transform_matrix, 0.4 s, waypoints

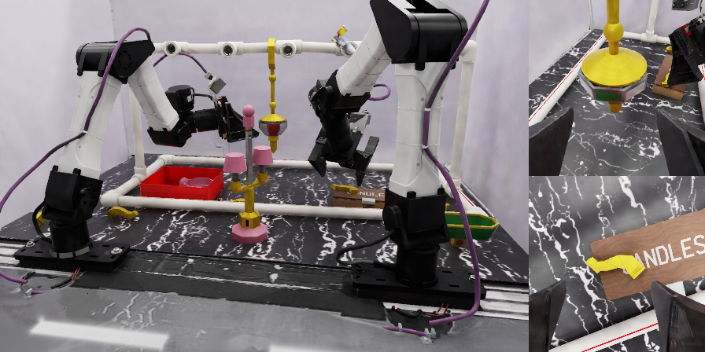R 360 -194 80, 64 -22 -74, -39 -92 -6, 92. L 437 49 176, 33 -94 11, -94 -33 0, 89. Camera -589 -155 383, 94 15 -31, 16 -99 0
right matrix: 0.665 -0.386 0.639 0.360 -0.320 -0.921 -0.223 -0.194 0.675 -0.057 -0.736 0.080; gripper: 0.092
left matrix: -0.031 -0.945 0.327 0.437 0.102 -0.328 -0.939 0.049 0.994 0.004 0.106 0.176; gripper: 0.089

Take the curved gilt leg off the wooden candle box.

right matrix: 0.688 -0.422 0.591 0.372 -0.330 -0.906 -0.264 -0.202 0.647 -0.014 -0.763 0.057
left matrix: -0.032 -0.944 0.328 0.437 0.102 -0.329 -0.939 0.049 0.994 0.004 0.107 0.177
